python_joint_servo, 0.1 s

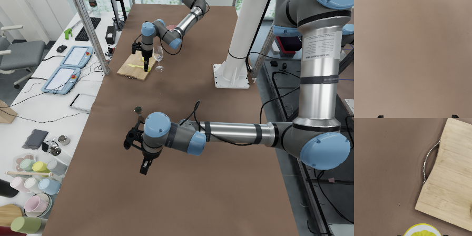R joints 37 -18 47 -76 106 59, 642 64 121, 17 2 -98, 7 -100 0, 56. L joints -92 -85 -96 -106 -134 4, 505 823 262, 21 1 -98, -25 -97 -6, 88. Camera 373 1104 1015, 2 -56 -83, -100 -4 0
right.servo_j([0.654, -0.311, 0.828, -1.324, 1.850, 1.032])
right.gripper.move(0.056)
left.servo_j([-1.602, -1.486, -1.669, -1.848, -2.346, 0.073])
left.gripper.move(0.088)

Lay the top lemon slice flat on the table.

right.servo_j([0.520, -0.423, 1.073, -1.436, 1.755, 1.130])
right.gripper.move(0.017)
